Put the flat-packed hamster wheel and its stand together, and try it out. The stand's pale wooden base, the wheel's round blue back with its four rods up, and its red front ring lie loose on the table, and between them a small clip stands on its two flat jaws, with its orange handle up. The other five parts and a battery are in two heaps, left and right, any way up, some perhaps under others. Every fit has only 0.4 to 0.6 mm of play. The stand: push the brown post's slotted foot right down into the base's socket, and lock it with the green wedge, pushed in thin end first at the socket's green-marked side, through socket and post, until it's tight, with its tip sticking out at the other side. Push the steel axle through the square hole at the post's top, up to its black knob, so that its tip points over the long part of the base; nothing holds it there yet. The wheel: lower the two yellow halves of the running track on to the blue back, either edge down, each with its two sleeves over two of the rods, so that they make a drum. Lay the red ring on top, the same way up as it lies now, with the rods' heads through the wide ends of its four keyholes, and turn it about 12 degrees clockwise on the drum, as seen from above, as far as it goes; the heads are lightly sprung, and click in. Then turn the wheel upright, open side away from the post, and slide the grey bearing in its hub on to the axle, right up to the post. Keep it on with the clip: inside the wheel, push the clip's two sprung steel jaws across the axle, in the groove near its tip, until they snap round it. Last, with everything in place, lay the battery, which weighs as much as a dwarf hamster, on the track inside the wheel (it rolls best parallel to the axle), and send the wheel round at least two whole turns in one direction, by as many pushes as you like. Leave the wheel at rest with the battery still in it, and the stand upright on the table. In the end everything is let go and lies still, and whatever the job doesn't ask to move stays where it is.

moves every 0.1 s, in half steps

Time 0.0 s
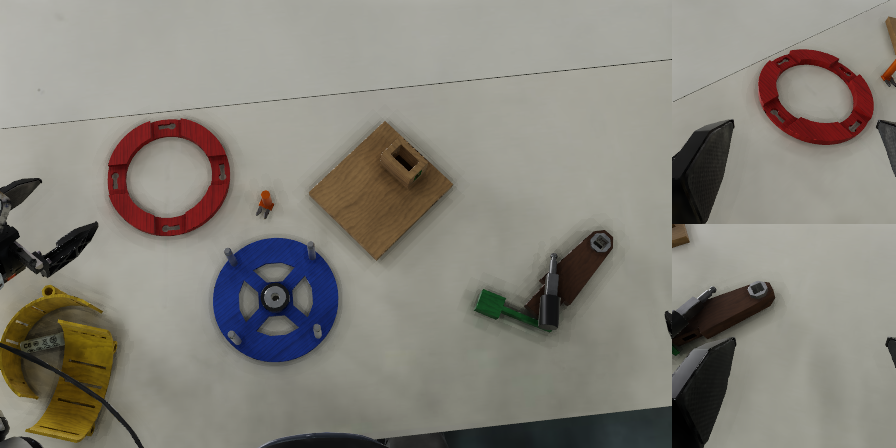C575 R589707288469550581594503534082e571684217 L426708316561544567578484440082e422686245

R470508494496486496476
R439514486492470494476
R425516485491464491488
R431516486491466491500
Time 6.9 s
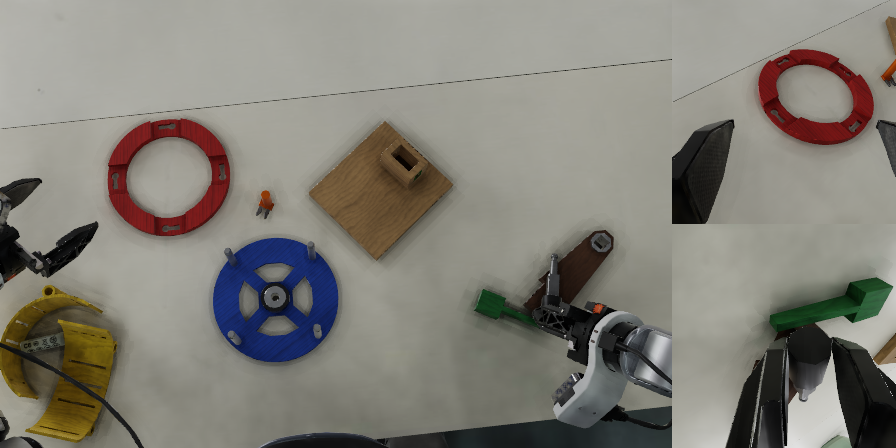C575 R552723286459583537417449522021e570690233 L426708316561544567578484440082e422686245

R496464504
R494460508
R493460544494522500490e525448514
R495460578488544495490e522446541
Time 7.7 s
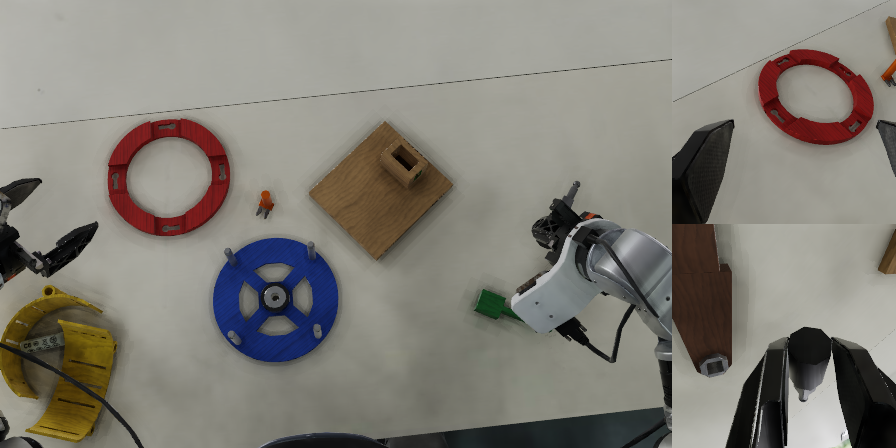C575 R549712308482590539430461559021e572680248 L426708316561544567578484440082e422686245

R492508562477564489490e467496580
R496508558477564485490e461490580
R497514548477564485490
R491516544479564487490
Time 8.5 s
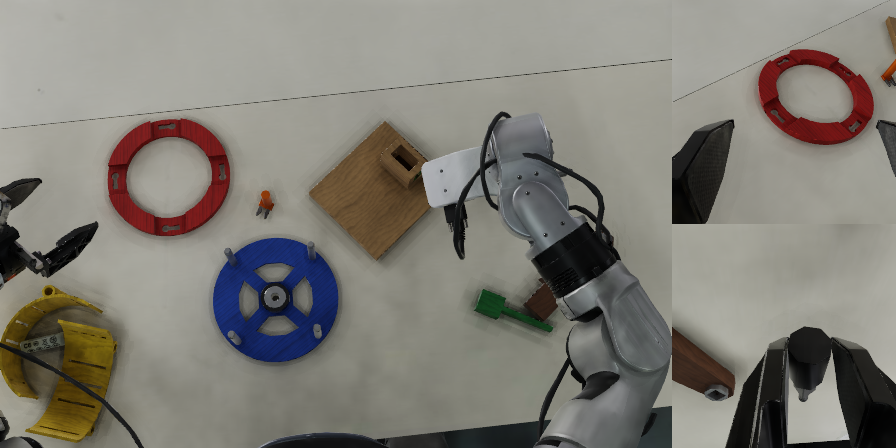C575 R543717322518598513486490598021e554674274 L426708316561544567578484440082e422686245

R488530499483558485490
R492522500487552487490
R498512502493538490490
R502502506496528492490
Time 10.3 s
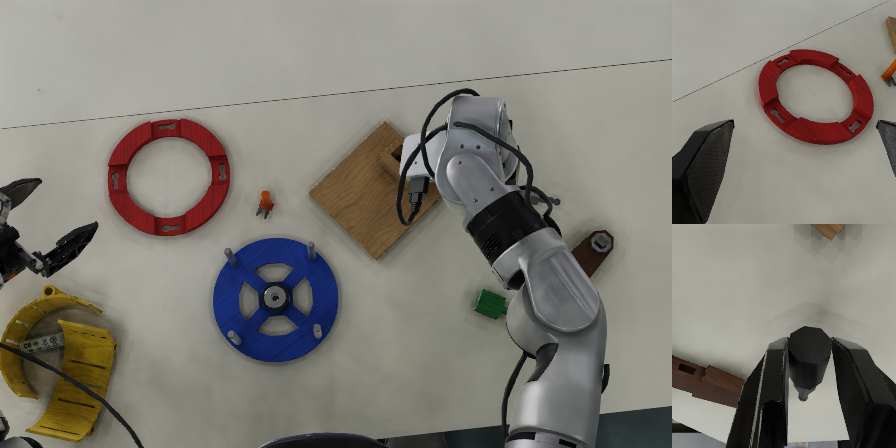C575 R540722322527596496517499598021e541673280 L426708316561544567578484440082e422686245

R500526502498504498490
R502528500
R504524498
R502520496
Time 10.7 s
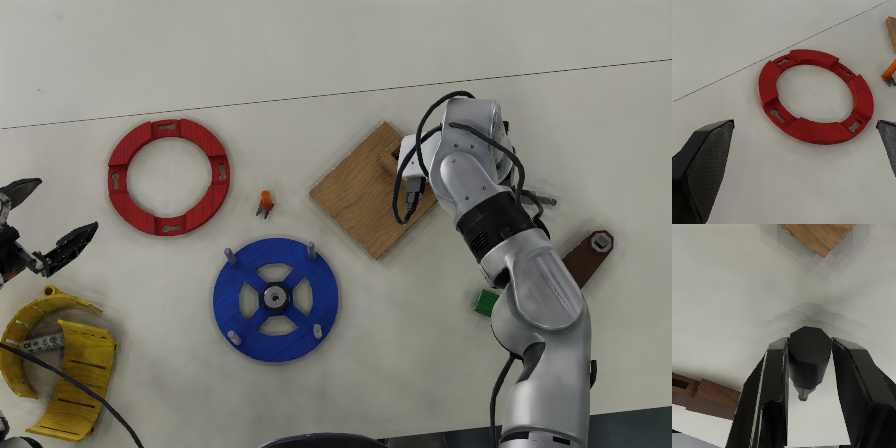C575 R541725322528596496519498598021e538674280 L426708316561544567578484440082e422686245

R500518496
R498514494
R500510494e498494502
R500508494496500500516e498494502
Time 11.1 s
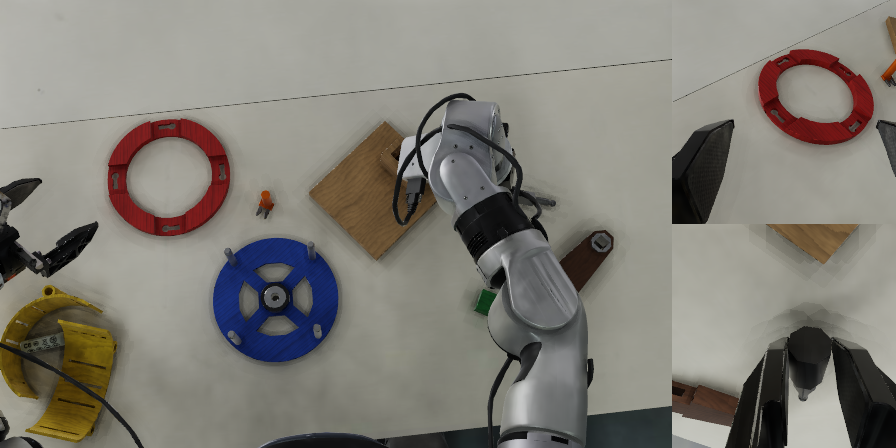C575 R540727323528596496519498598022e538674280 L426708316561544567578484440082e422686245

R500506494496500500516
R502506494498500500513
R500504496
R502504496
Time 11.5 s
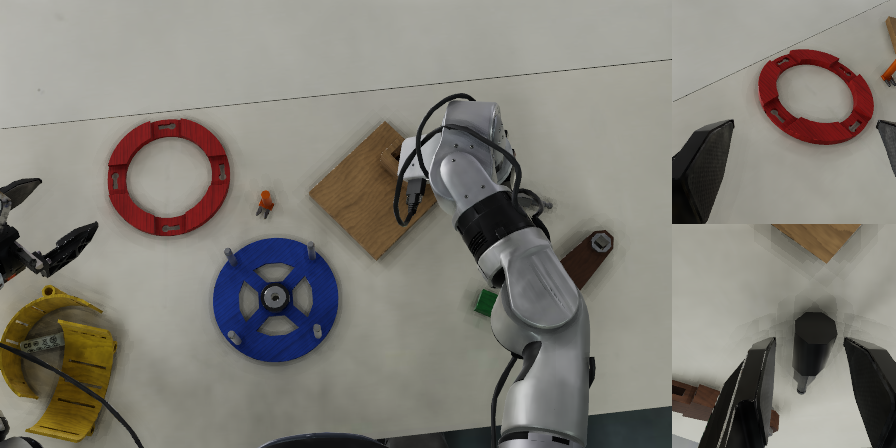C575 R541727322528596496519499598036e538674280 L426708316561544567578484440082e422686245

R500504496
R500504496
hold
hold
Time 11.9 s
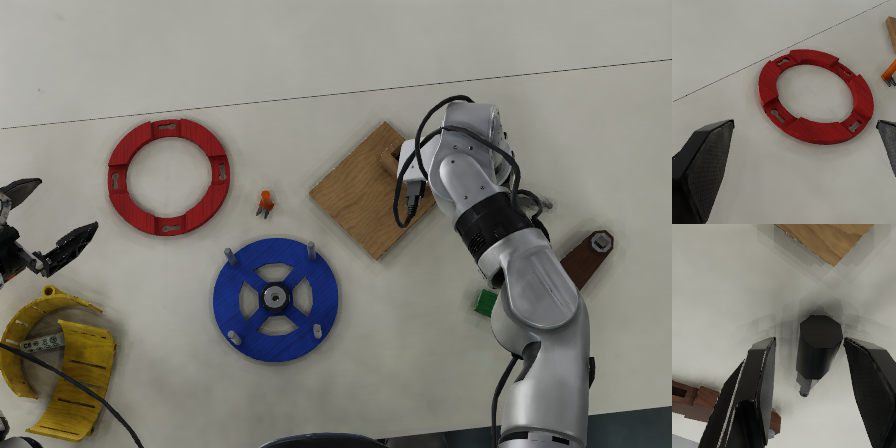C575 R541727322528596496519499598036e538674280 L426708316561544567578484440082e422686245

hold
hold
R496468502
R492438504500498500500
R512438505500476498518
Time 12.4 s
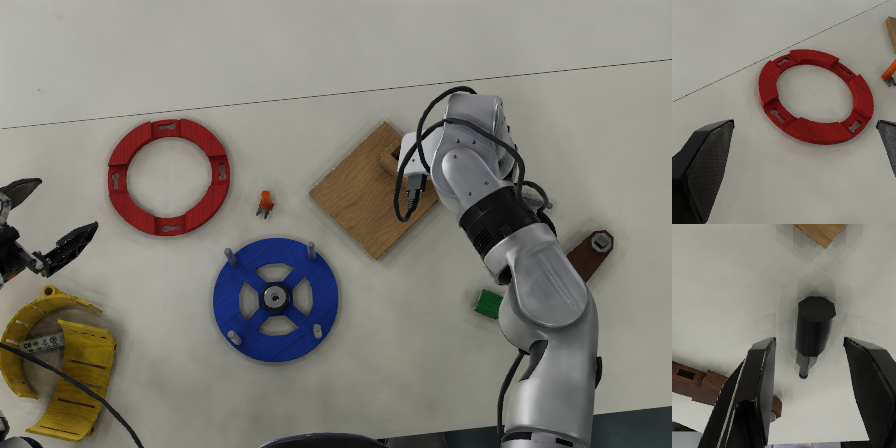C575 R541722322527596496517499598040e541671280 L426708316561544567578484440082e422686245

R538458506500452496518
R550476503502438496513
R546486499500432498505e574466468
R537490480502430498500e577462457
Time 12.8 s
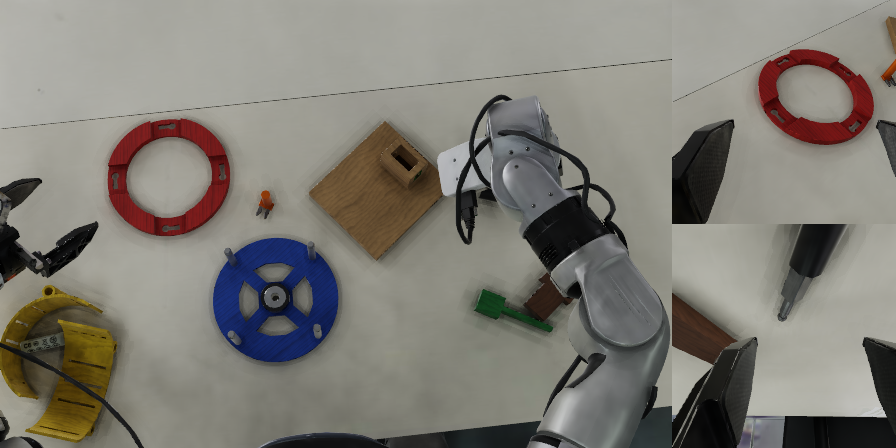C575 R552716322531595506485498599057e554666275 L426708316561544567578484440082e422686245

R532494462498430500500
R524496437498430500500
R521496423498430500500
R513494421500436500500
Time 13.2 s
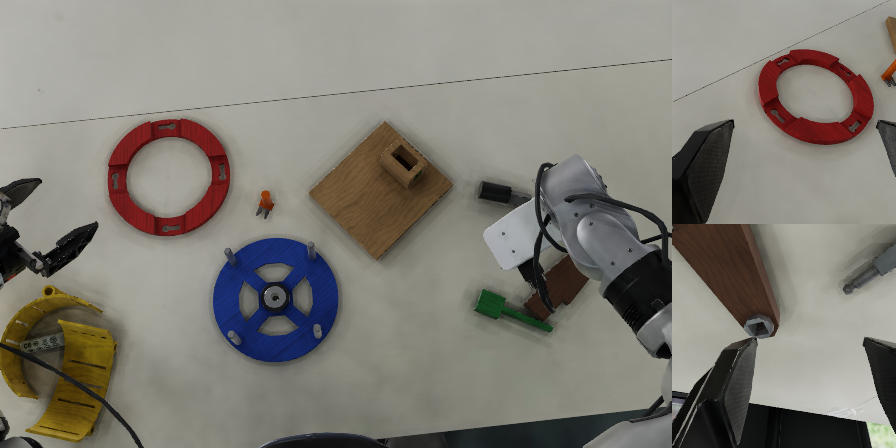C575 R561715310528595516450500587057e568659263 L426708316561544567578484440082e422686245

R508494428502442500500
R501496448502456500500
R500498462500468500500
R497500484500482500500
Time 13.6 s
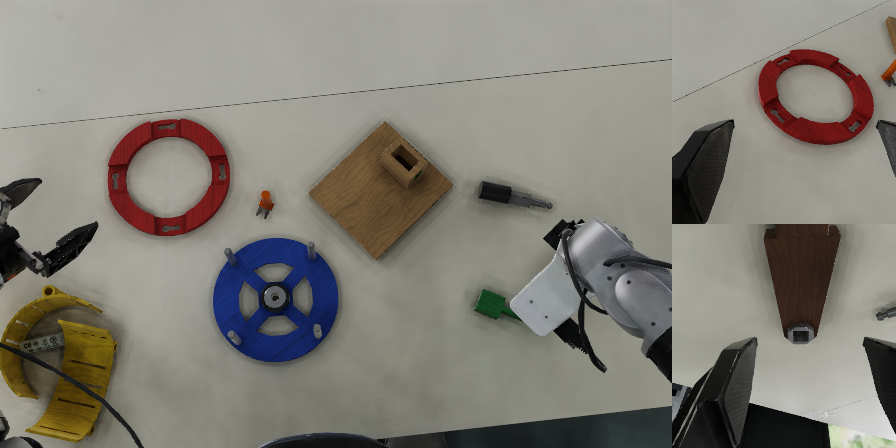C575 R562714301523595522431500572057e573654252 L426708316561544567578484440082e422686245

R498500494500492500500
hold
hold
hold
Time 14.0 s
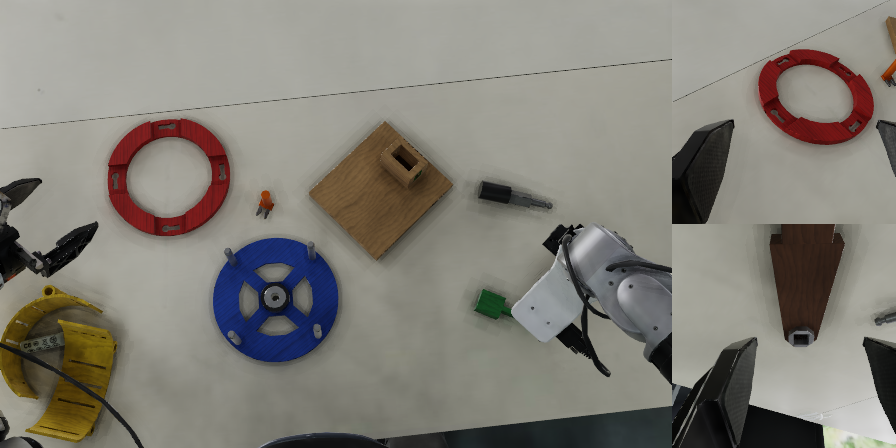C575 R562714300523595523429500571057e573654251 L426708316561544567578484440082e422686245

hold
hold
R500498504
R506522506500500502500
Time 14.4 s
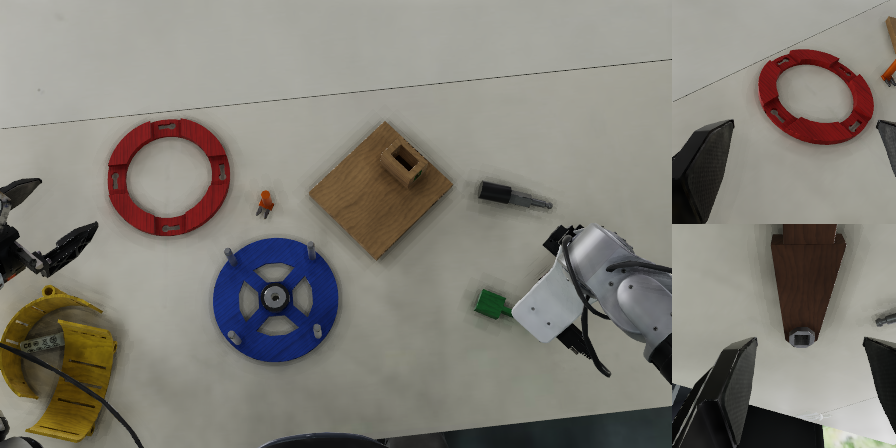C575 R562715300522595523429500570057e573655252 L426708316561544567578484440082e422686245

R512546507498502504500
R514554507
R516550507
R512542507
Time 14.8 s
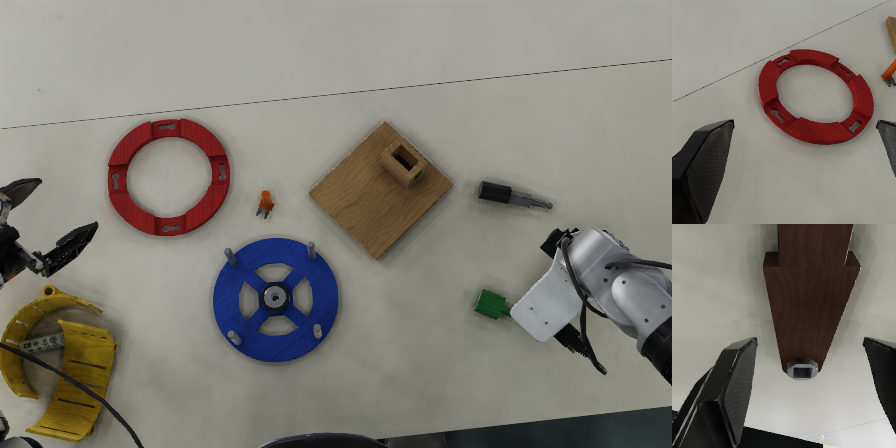C575 R563723301520596522429499570057e573658254 L426708316561544567578484440082e422686245

R512538507
R510526505
R508516502
R506508500
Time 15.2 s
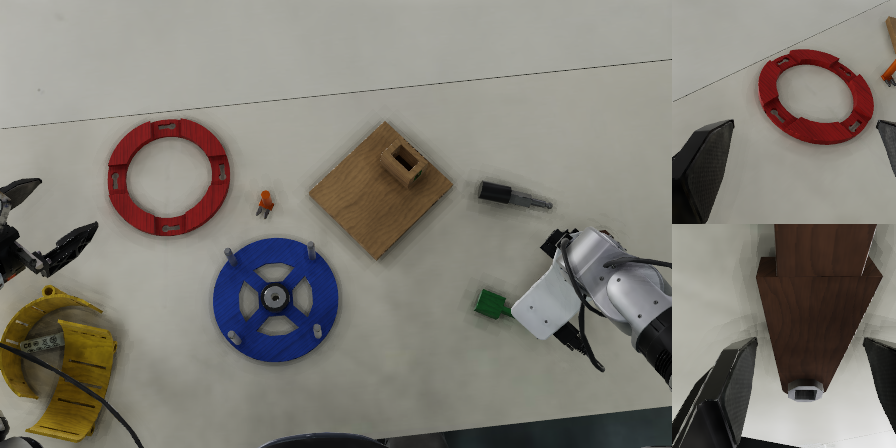C575 R564727302520595522429499571057e572660255 L426708316561544567578484440082e422686245

R502506498
R502504498498500500460
R500504498498500500460
R500504496498500500460
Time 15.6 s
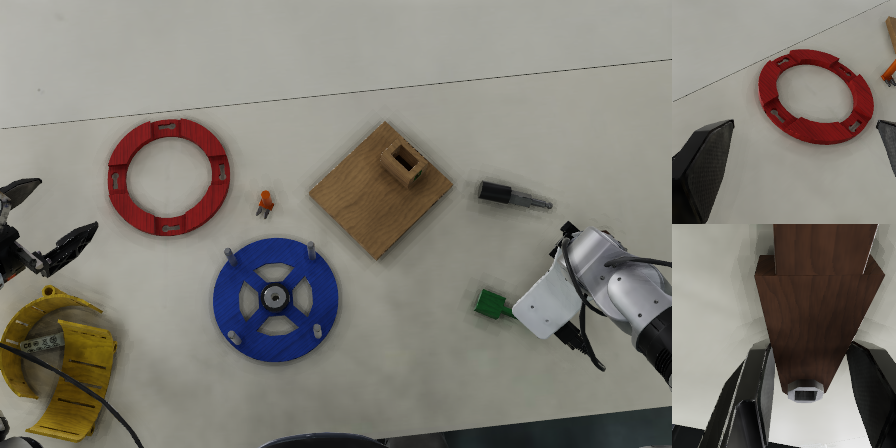C575 R564728302521595522429499571035e572660255 L426708316561544567578484440082e422686245

R500504498498500500465
R500504498498500502465
R500502498498500502465
R498502496
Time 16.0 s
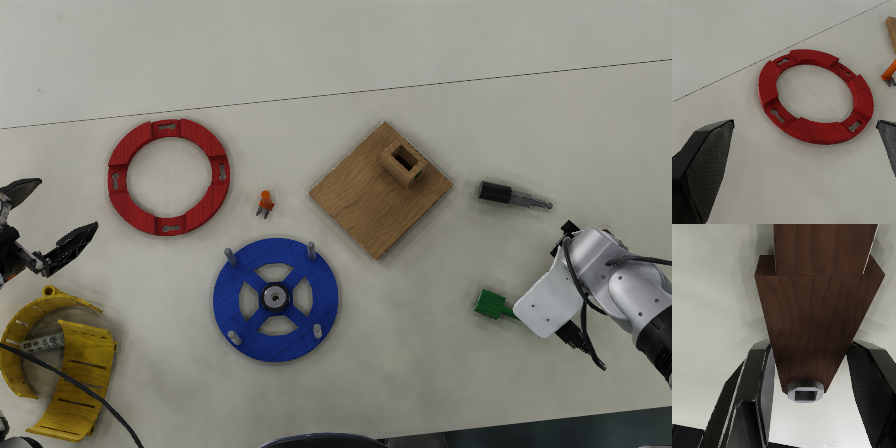C575 R564728303520595522429499570035e572660256 L426708316561544567578484440082e422686245

R498502496
R498502496
R500502496
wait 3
R509480513502498500490 L547488489498522502483
R516458527504496502490 L592476478494544502483
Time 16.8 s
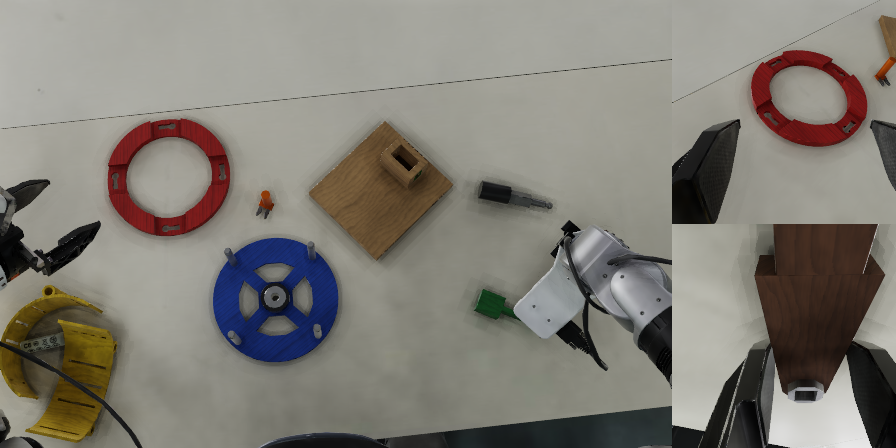C575 R565727303519596521428499570035e572659255 L430707316565544562574484435070e422686246

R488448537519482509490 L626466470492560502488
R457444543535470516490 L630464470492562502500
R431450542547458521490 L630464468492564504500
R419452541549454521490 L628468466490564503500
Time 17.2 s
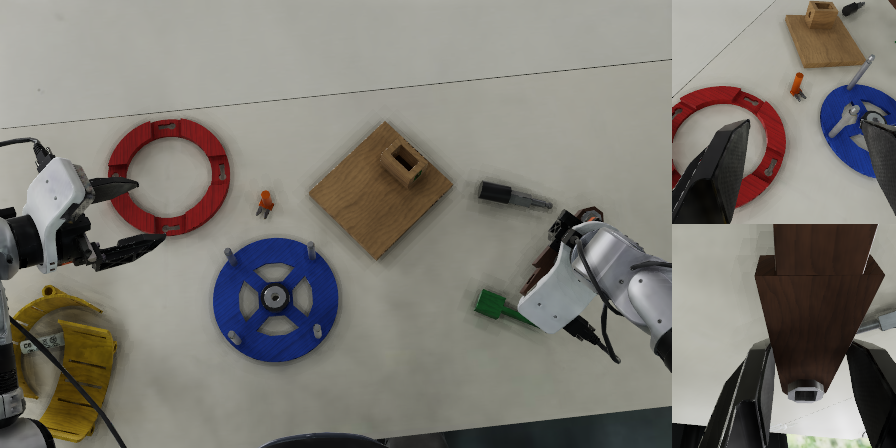C575 R558720307505592539419481556035e573656252 L453700311582547532544482412063e423684251

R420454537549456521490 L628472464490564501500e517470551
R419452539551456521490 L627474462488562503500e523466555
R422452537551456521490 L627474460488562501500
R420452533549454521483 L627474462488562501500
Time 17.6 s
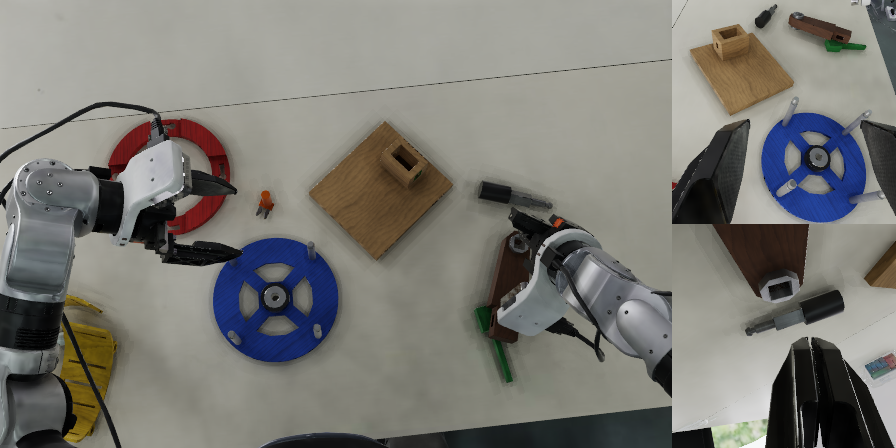C575 R544715312479578559413458526000e574655249 L476693305588548496507478403063e428679261

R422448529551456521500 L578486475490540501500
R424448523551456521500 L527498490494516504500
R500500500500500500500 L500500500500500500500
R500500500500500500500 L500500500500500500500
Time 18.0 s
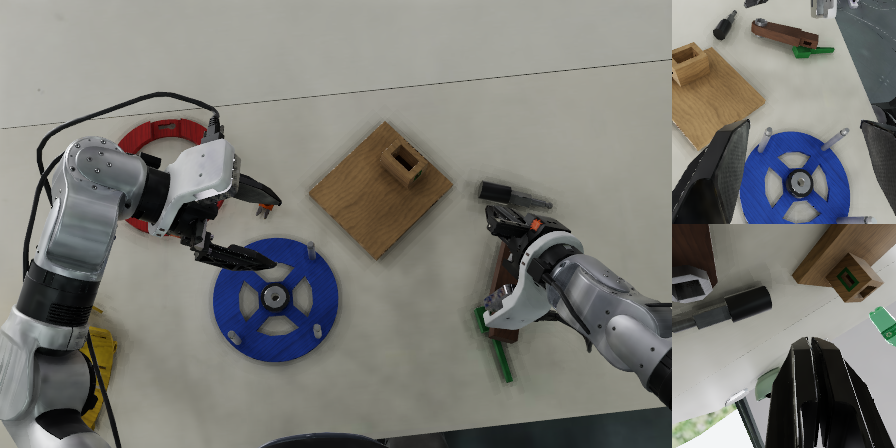C575 R536712313464567565414449505000e574656249 L483693302586548483495475403063e432678266

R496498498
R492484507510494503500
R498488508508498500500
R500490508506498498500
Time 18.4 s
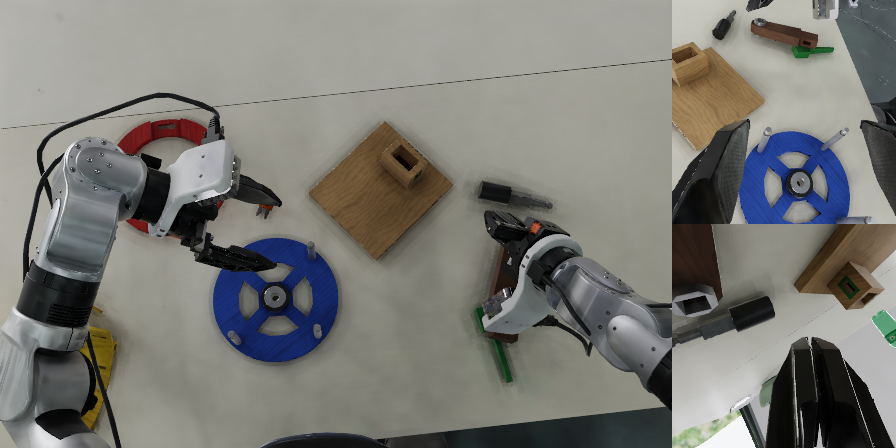C575 R536712312463566565415447505000e574656249 L483693302586548483495475403063e432678266

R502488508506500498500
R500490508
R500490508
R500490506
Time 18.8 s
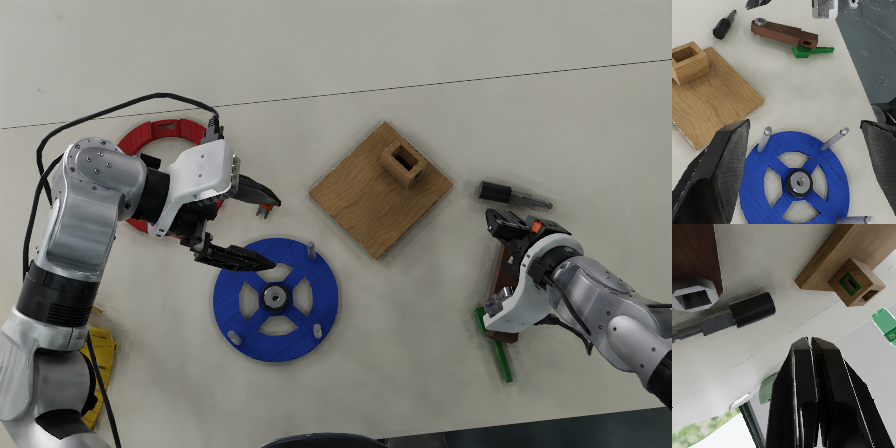C575 R536712313463566566415448505000e574656249 L483693302586548483495475403063e432678266

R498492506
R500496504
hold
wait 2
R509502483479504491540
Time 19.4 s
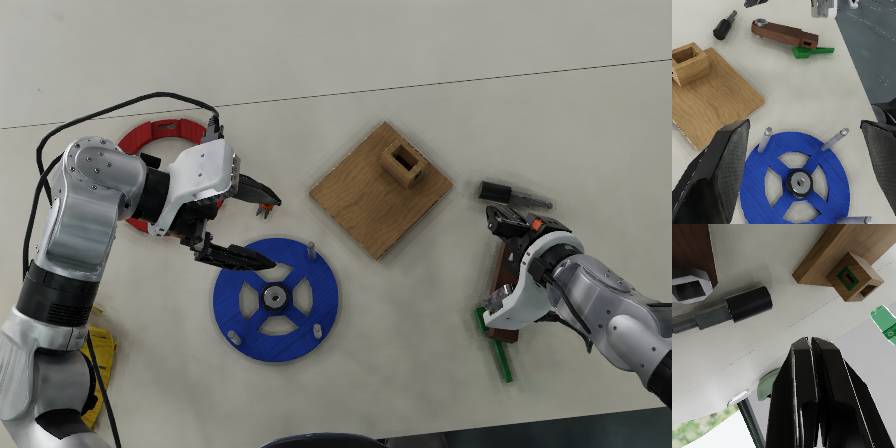C575 R537711313464566566414449505005e574656249 L483693302586548483495475403063e432678266

R520506465459508479540
R527510448443506475540
R534516438438504472526
R534514442443498475513
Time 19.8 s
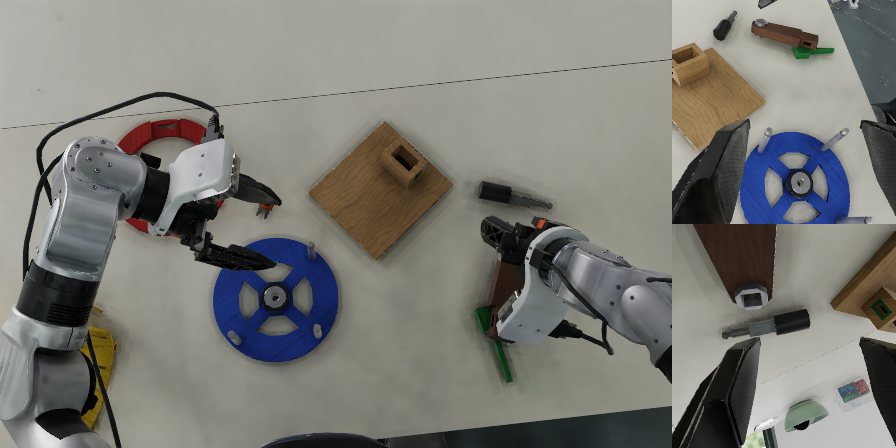C575 R541712306479587544407468519055e574654250 L483692302586548483495475403063e432678266

R527512446451492477500
R521510457465492484500
R514506467473492488500
R507506480484496495500
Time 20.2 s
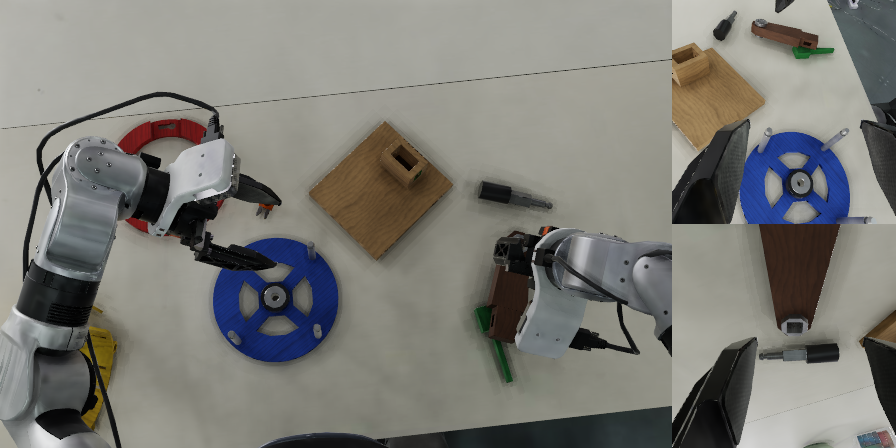C575 R545712300487596526404482519057e573653253 L483692302586548483495475403063e432678266

R503504488490500499500
R500504492
R498504494
R498504494
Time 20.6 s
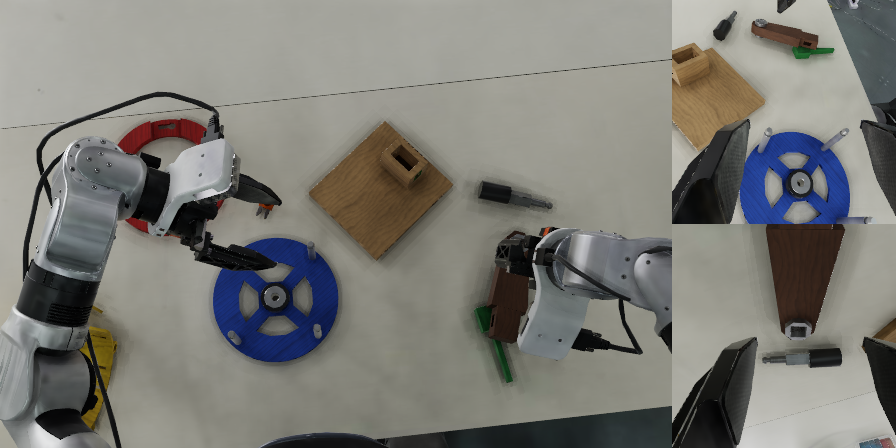C575 R545713299488596524403483520057e573654253 L483692302586548483495475403063e432678266

R498504496
R498502496
hold
hold
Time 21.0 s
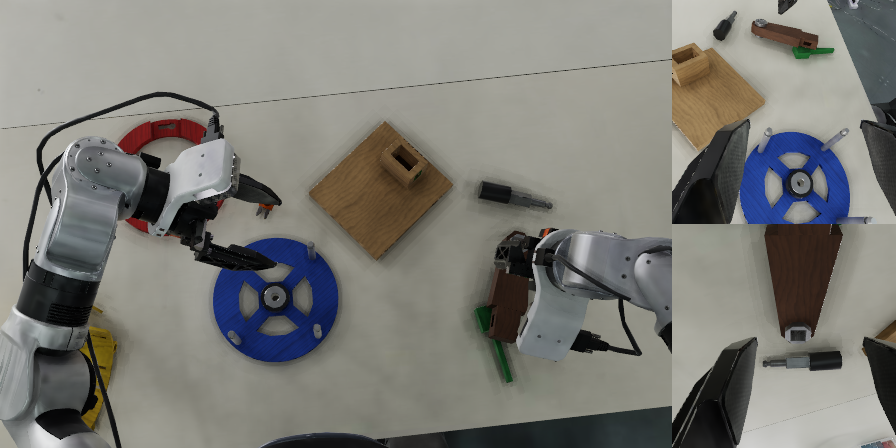C575 R545713299487597523404482521057e572654253 L483692302586548483495475403063e432678266

hold
hold
R498524500496500500500
R498548500492502500500
R500558502494504498500
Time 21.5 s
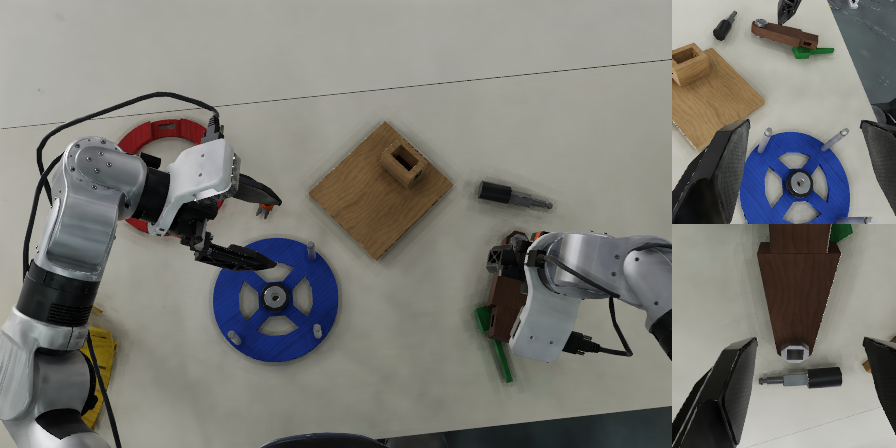C575 R544718298486597519404482521057e572656255 L483692302586548483495475403063e432678266

R504552504496504498500
R504542508
R504538508
R504526506
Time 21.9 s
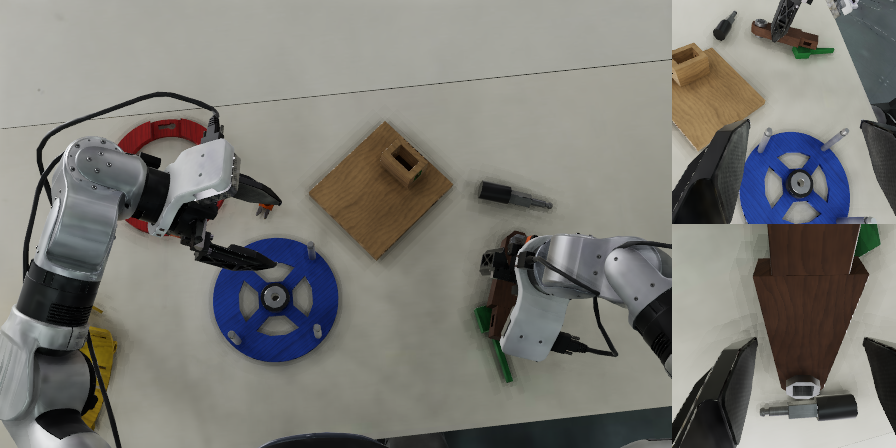C575 R543725299486598517404483523057e571659258 L483692302586548483495475403063e432678266

R504518504
R504508504
R504506502
R504504500500500498460
